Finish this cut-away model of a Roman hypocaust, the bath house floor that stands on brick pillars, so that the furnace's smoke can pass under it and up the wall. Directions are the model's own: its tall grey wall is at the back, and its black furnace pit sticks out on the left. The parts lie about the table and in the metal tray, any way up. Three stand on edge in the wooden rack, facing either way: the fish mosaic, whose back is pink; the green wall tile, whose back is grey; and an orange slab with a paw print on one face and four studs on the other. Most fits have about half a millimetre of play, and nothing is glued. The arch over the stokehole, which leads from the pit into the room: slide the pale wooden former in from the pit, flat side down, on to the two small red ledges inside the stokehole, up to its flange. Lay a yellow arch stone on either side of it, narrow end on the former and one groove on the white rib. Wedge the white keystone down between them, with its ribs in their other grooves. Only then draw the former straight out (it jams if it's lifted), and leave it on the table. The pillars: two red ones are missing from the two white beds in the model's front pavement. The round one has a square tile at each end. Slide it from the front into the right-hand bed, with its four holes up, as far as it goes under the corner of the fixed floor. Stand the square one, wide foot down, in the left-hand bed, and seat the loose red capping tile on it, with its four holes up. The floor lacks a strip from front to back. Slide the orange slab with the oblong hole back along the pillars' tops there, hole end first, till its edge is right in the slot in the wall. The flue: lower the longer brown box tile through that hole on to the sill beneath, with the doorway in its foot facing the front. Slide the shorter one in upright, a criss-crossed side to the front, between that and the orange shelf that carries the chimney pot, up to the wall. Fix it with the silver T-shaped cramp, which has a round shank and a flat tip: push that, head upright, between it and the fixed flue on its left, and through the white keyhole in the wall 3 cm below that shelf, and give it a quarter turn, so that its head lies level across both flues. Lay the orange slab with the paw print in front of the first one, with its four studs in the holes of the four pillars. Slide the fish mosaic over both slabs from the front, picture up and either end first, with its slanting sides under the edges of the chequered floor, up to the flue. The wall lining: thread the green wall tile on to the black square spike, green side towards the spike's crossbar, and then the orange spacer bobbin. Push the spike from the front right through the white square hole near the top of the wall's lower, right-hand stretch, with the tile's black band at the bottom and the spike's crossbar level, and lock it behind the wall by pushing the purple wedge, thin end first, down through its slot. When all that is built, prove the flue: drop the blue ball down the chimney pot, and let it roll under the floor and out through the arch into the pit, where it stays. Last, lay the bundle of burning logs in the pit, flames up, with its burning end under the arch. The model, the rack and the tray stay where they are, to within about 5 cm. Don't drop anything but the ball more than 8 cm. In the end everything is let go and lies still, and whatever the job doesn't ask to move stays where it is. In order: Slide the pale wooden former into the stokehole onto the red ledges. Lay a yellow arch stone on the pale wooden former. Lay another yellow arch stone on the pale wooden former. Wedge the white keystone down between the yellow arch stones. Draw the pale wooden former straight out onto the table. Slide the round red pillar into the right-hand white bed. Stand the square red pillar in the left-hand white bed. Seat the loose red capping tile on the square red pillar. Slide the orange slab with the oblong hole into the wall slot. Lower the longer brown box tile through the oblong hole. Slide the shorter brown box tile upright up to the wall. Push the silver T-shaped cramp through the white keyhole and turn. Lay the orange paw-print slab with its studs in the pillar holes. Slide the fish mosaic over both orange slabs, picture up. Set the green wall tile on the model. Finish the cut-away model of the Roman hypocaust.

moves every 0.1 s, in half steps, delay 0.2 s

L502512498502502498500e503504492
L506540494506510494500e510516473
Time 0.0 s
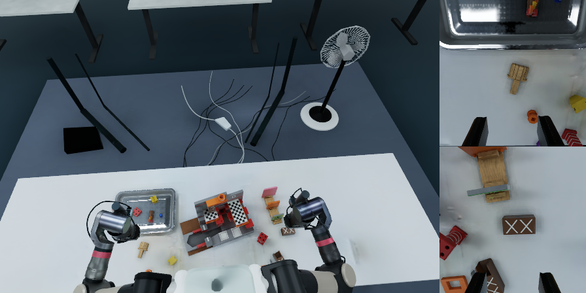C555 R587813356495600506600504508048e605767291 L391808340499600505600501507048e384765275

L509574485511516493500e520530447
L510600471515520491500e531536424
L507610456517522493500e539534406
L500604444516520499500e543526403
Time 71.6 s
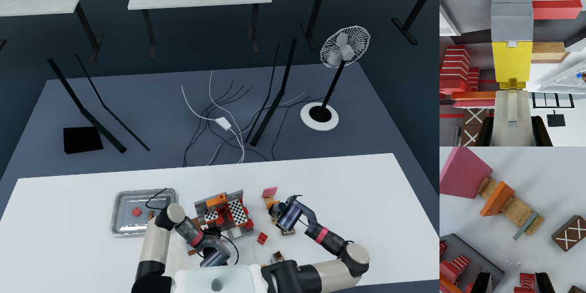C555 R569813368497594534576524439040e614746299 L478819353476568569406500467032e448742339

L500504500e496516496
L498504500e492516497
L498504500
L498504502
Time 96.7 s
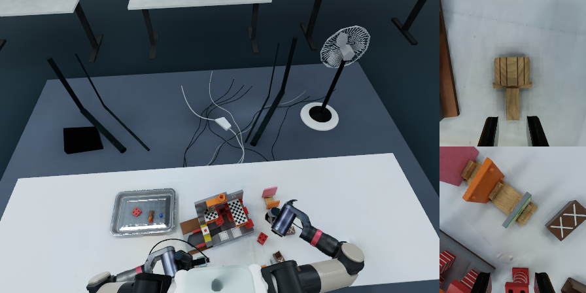C555 R563822358505596526577513437040e610754302 L463841311526596507525500403027e389771279

R431532433495490486500e452552527
R443518450499490490500e458540521
R464508469498492494500e473524514
R483502489e487510507
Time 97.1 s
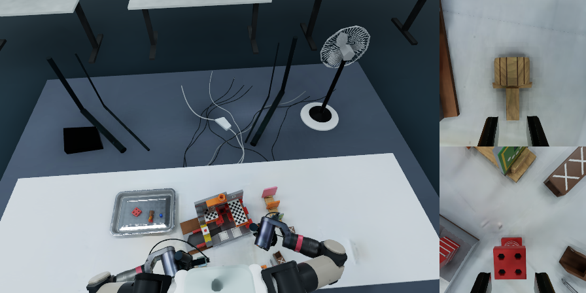C555 R550829344514597521581501441040e602764306 L463841311526596507525500403027e389771279

R494500500
hold
hold
hold
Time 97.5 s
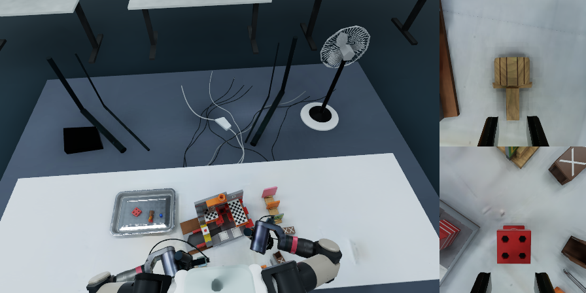C555 R548829343515597521582500442040e600766307 L463841311526596507525500403027e389771279

hold
R502508502500500500508
R504514504500500500508
R504518502500500500505
R504518502
R504520502e503490508
R504520502e503490510
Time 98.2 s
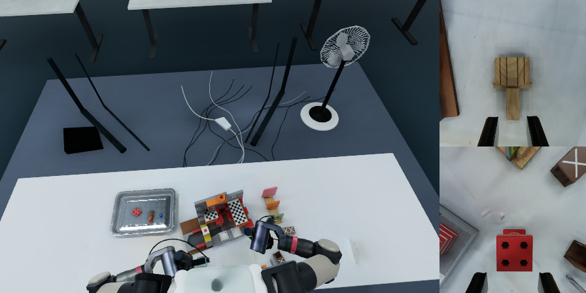C555 R549832344515597521582500442047e600766307 L463841311526596507525500403027e389771279

R506518504
R504516504
R504518504
R502520502
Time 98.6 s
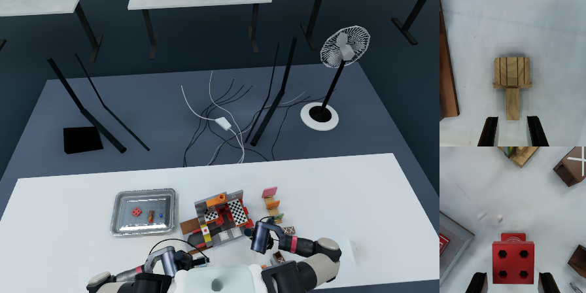C555 R550836345515597521582500442047e600765308 L463841311526596507525500403027e389771279

R502520502
R502518502
R502510500
R500504498500502500460
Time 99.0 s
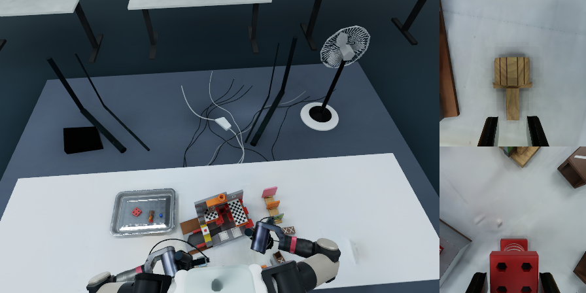C555 R550840346515597521582500442047e599766307 L463841311526596507525500403027e389771279

R500502498500502500460
R500502498500500500461
R500502498500500500461
R500502498500500500461
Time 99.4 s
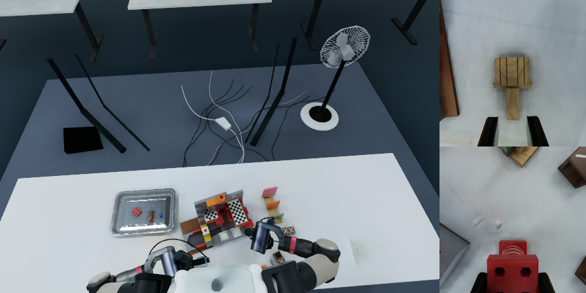C555 R550840346515596521581500442040e599766307 L463841311526596507525500403027e389771279

R500494498
R500486498
R500480500
R500478504e507482513
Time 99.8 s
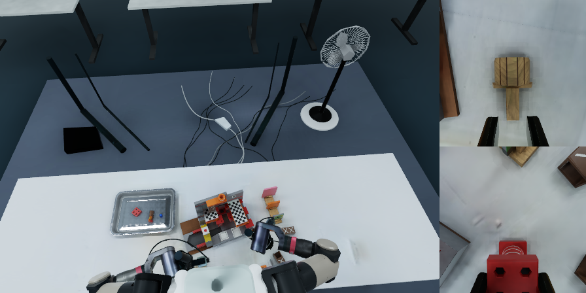C555 R550839345515597521581500442040e599766308 L463841311526596507525500403027e389771279

R500478504e507480515
R502478504
R502478502
R500482502
